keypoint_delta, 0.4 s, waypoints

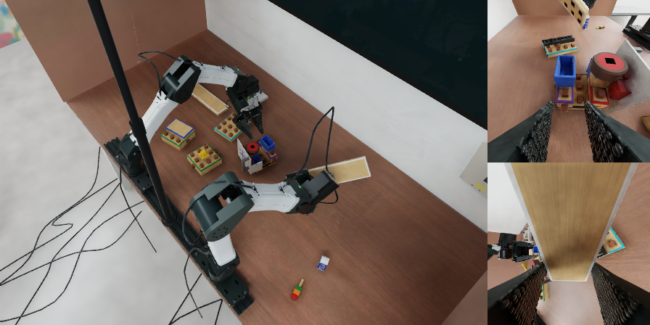R 187 938 598, 10 64 76, 35 69 -63, 63. L 49 995 861, 47 50 -73, -84 -2 -55, 45. Camera 1070, 0 81 59, 100 0 0

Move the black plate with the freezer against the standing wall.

R495493501509519479486463535 L508508500492501498502500500
